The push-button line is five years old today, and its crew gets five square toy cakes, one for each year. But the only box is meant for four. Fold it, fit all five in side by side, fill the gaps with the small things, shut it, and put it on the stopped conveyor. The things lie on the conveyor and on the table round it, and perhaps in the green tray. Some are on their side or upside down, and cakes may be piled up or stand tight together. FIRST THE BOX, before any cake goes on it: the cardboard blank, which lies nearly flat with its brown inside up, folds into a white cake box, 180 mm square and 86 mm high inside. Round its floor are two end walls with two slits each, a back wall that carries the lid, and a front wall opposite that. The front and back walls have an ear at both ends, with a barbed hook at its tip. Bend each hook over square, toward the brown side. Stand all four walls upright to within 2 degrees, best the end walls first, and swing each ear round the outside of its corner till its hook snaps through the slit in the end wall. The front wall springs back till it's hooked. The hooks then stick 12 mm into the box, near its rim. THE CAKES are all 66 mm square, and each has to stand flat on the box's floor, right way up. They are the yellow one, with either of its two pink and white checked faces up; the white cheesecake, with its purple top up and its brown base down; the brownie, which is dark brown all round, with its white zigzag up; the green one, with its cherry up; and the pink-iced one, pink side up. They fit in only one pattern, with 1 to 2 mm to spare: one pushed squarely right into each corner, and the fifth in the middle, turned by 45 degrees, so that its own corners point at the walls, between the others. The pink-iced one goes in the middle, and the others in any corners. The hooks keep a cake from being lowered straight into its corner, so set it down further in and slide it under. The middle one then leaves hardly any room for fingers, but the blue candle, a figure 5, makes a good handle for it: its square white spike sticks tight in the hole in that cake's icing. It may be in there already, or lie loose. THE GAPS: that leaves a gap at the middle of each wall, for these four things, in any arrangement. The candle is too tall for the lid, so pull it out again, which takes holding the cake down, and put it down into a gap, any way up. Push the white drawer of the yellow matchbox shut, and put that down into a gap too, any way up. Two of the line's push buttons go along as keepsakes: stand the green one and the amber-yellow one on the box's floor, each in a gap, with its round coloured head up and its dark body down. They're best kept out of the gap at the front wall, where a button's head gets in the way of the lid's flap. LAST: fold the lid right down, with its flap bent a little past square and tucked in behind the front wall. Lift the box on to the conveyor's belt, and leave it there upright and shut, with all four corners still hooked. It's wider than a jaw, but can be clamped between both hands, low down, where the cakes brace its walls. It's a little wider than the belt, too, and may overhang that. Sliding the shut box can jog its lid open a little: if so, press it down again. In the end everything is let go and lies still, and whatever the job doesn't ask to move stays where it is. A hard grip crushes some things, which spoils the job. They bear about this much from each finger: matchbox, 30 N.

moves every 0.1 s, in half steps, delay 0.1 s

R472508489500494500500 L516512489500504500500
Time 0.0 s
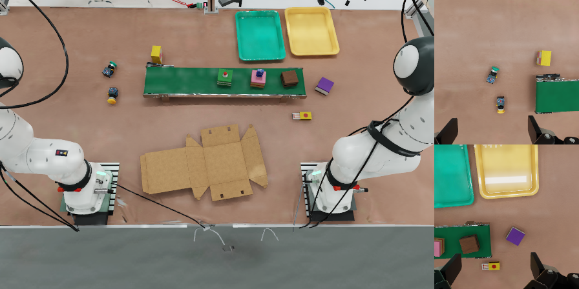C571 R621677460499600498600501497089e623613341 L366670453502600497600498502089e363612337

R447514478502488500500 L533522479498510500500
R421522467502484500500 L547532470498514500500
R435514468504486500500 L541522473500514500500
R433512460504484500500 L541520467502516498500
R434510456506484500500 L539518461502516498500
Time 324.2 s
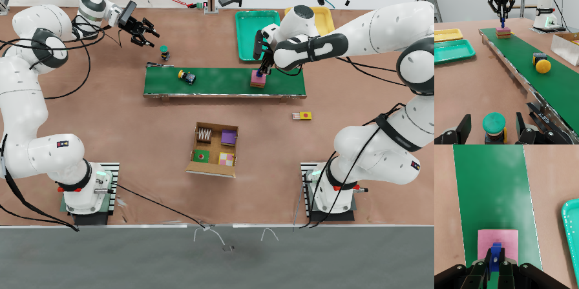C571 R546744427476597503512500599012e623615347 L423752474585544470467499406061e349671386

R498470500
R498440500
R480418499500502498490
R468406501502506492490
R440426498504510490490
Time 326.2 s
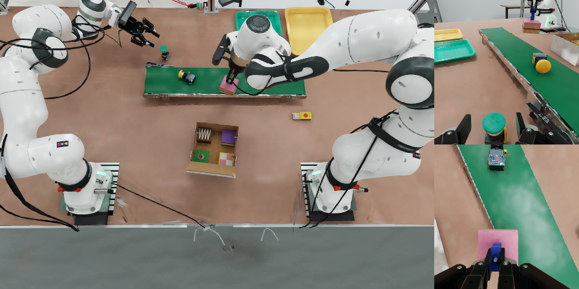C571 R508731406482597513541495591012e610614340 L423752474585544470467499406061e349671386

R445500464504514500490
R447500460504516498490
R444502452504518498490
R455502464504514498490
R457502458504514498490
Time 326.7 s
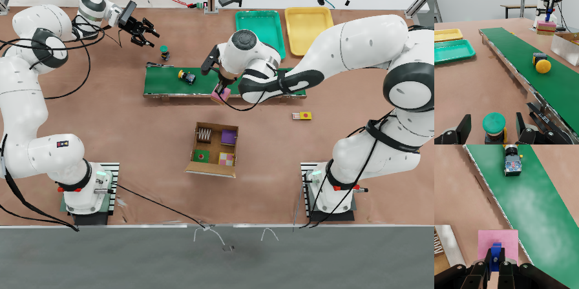C571 R499731394483597516549494587012e606614339 L423752474585544470467499406061e349671386

R460502455506516496490
R458504442506520496490
R465502457506516496490
R470502453506516496490
R474500449508516498490
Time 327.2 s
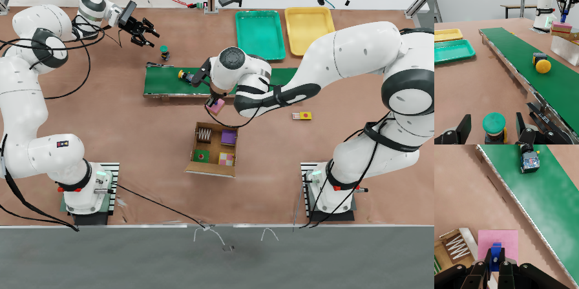C571 R492732380485597519558493581012e603614336 L423752474585544470467499406061e349671386

R472500439508520498490
R480500455508514498490
R488500450510514496490
R494502446510516496490
R496500434512520496490
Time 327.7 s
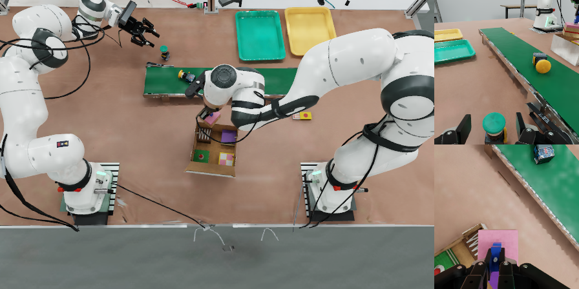C571 R489733368487597520565493576012e601614334 L423752474585544470467499406061e349671386

R498498452512516498490
R508494450514514498490
R518492449514516498490
R524494437516518499490
R520490455514514498490
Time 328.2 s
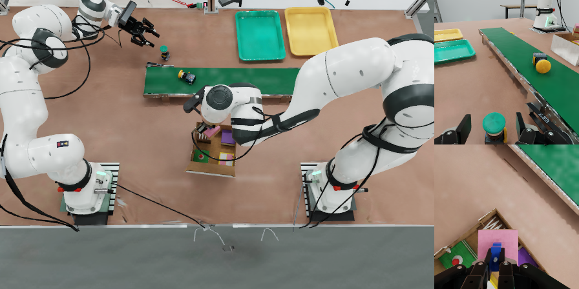C571 R490735354489597522572492569012e600613329 L423752474585544470467499406061e349671386

R526496453516514499490
R528500455514514500490
R528504457514514500490
R517516475512510500490
R506522494510506500490
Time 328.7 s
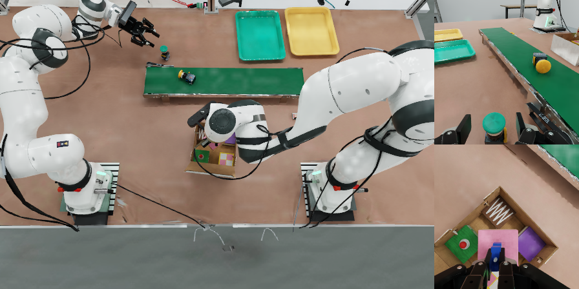C571 R495738342492596526577489563012e600612324 L423752474585544470467499406061e349671386

R498526508510502502490
R492520512506502502490
R488524508
R484524503
R482524503
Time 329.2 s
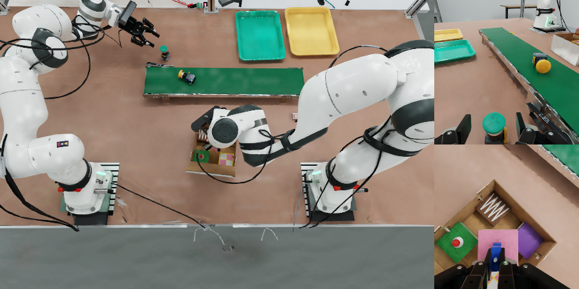C571 R497741343493595529577486562012e600612325 L423752474585544470467499406061e349671386

R482526501
R480524501
R480524501
R480520501
R480514501
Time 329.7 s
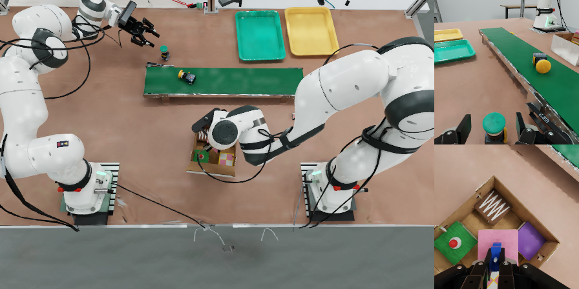C571 R497745343493595529577487562012e598613328 L423752474585544470467499406061e349671386

R480508503
R478504503
R478502505
R480502503
R484502501
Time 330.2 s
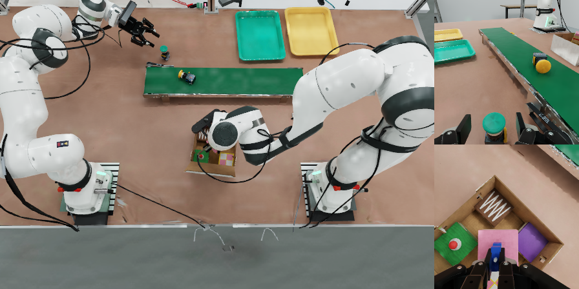C571 R496746343492595530578487562012e597614330 L423752474585544470467499406061e349671386

R490500502
R496500502
hold
R504498502
R504498502
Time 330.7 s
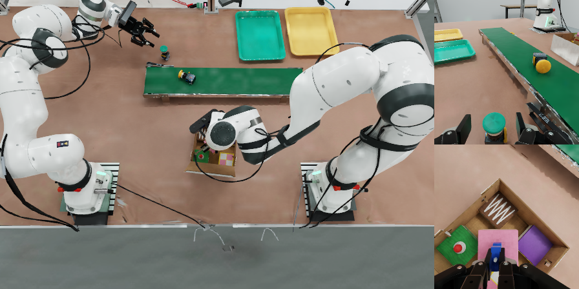C571 R494747343491595529578488562012e596615332 L423752474585544470467499406061e349671386

R504498502
R504498502
hold
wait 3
R500506500
R500516500
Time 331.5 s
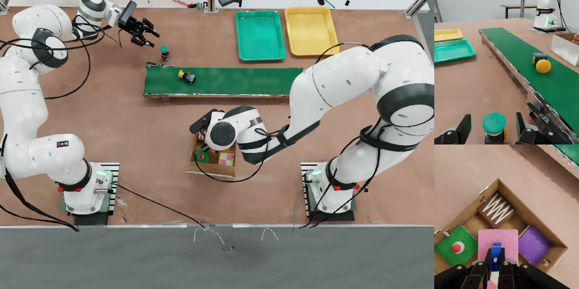C571 R495747344492595530578487562012e595615332 L423752474585544470467499406061e349671386

R500524500
R502530498
R502528496
R502528496
R500524496
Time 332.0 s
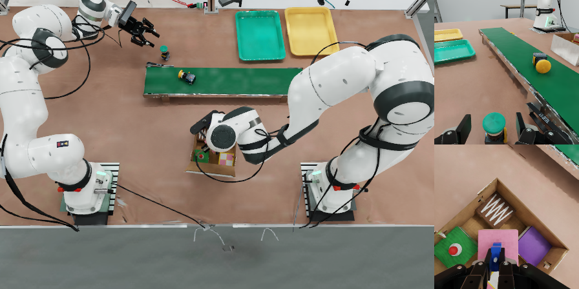C571 R495749344492595531578486562012e594616333 L423752474585544470467500406061e349671386

R498520496
R496514496
R496512496
R494508496
R496508496
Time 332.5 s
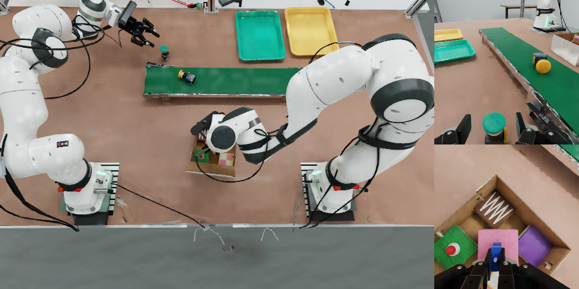C571 R495751344492595531578486562012e593616335 L423752474585544470467500406061e349671386

R496508496
R496508494
R494506490
R494504488
R496502488
R498500490
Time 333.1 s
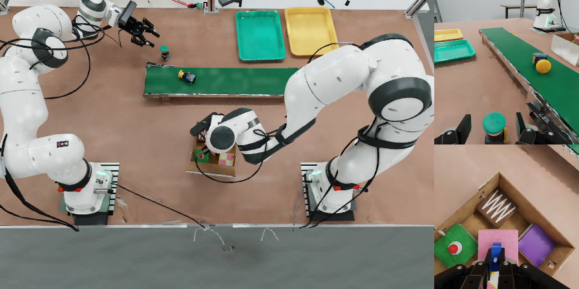C571 R495752342492595530578487562012e593617335 L423752474585544470467500406061e349671386

R498500490
R498498494
R500498494
R500498496
R500498496
R500498496
R500498496
R500498496
R500498496
R500498496
R500498496
R500498496
R500498496
R500498496
R500500496
R500502496
R500502496
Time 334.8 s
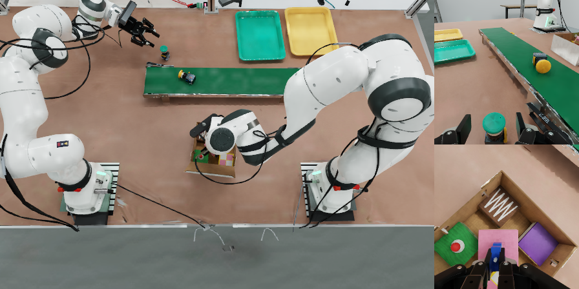C571 R494752341492595530578487562012e592617335 L423752474585544470467500406061e349671386

R500504496
R500504496
R500506496
R502506496
R502508496
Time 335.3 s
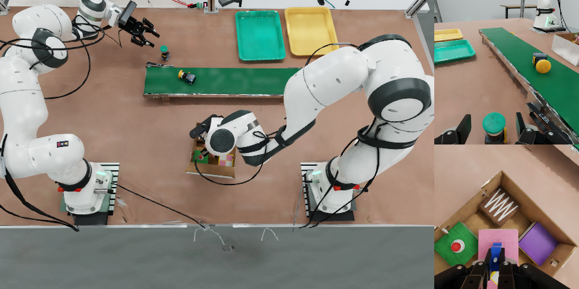C571 R494752341492595530578487562012e592617335 L423752474585544470467500406061e349671386

R502510498
R502510498
R502512498
R504512498
R504514498
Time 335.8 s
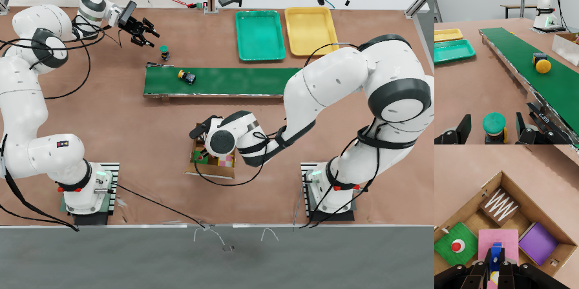C571 R494752340491595530578487562012e592617335 L423752474585544470467500406061e349671386

R504516498
R504518498
R506520500496500500490
R506520500
R506522502494500500490
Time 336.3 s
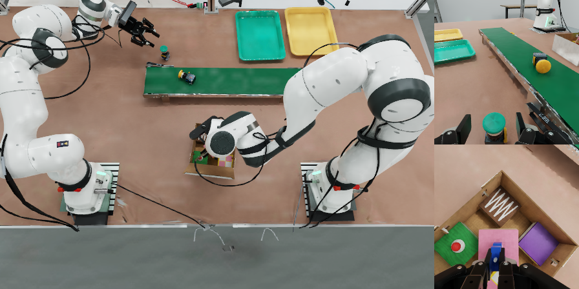C571 R494752340491595531578487562012e592617335 L423752474585544470467500406061e349671386

R506520502494500500490
R506518500494498500490
R506518500
R506516500
R506514500
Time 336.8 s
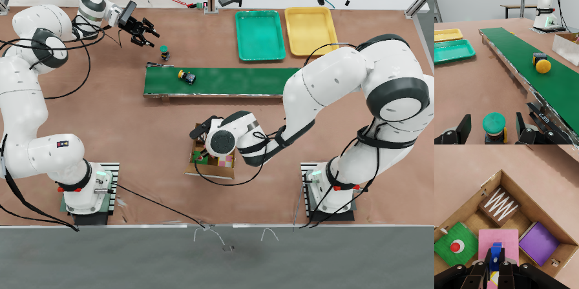C571 R494753340491595530578488562012e591618336 L423752474585544470467500406061e349671386

R506512500
R506508500
R506504500
R504502500
R504500500
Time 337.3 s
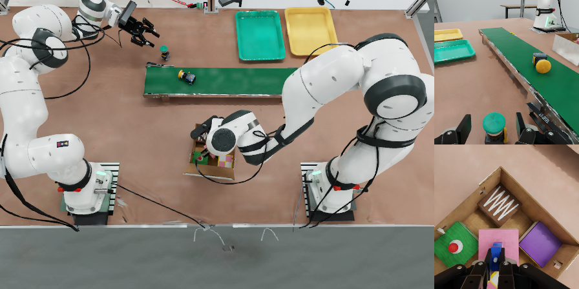C571 R494755340490596528578490562012e591618337 L423752474585544470467500406061e349671386

R504498500
R504498500
R504498500
R504498500
R504498500
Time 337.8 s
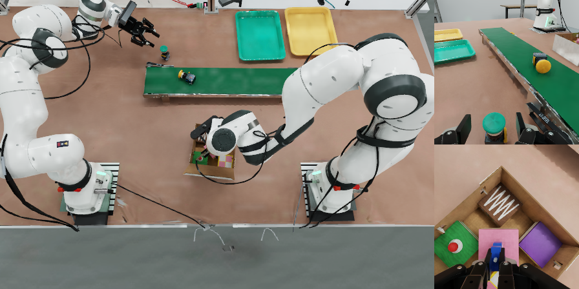C571 R494755340490596527577490563012e591618337 L423752474585544470467500406061e349670386

R504498500
R504498502
R502498502
R502498502
R502498502
R502498506498502502490 L513490476488494508500
R504500508494502506490 L526478451475488515500
R504500508494502506490 L526478451475488515500
R504500510492502506490 L530470435471486519500
R502498510492500508490 L533464423467482523500
R500496508494500506490 L522472437473484519500
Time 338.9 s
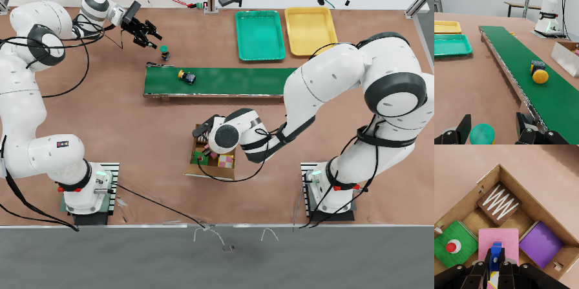C571 R495756340488596524578494563012e592618338 L428749468582547468473483405061e351662384

R500496510492500506490 L525476427471482521500
R500494512492502506490 L529476419467478523500
R498498510492502506490 L535478409463474527500
R498502508496502506490 L539480401461472531500
R496508506 L540482397461472533494
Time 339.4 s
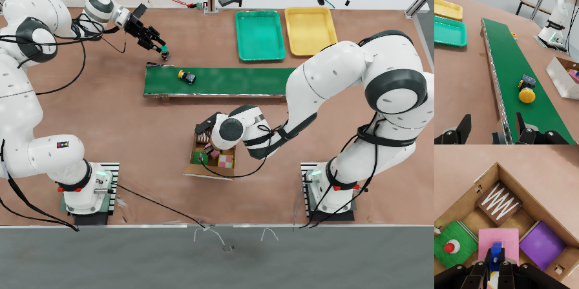C571 R496757341486597519578499563012e593618340 L435745455579551466487460409061e354649378

R496510506 L538482397461472533494
R496516506 L536486399461470533493
R494520506 L534488399461470533500
R494524506 L533492401463470533500
R494526504 L533492401463470533500
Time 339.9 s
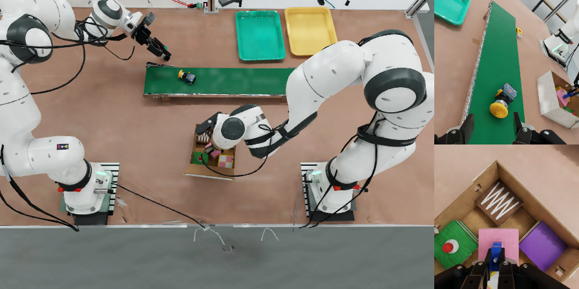C571 R496759342485597519577500564012e593619341 L444742439573558464510438422054e361636369

R492522504 L533494401465468531500
R492516504 L533494401465468531500
R490512504 L533496401465468533500
R490508504 L533494403465466533500
R490508504 L533494405467466533495
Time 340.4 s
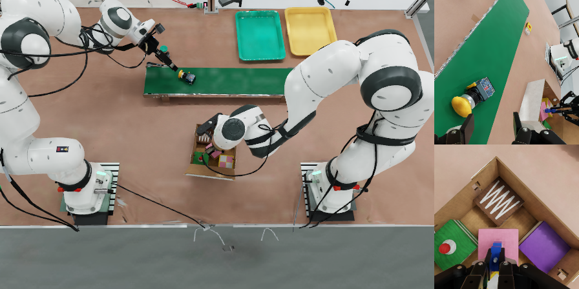C571 R497761342485597518577500564012e592620342 L452741422568562461535426443054e367628361

R490508504 L533496405469466533495
R488506504 L533498403469466533495
R488504506 L533498403469466533500
R490502504 L535498403469466533500
R492500502 L535498403471466533500
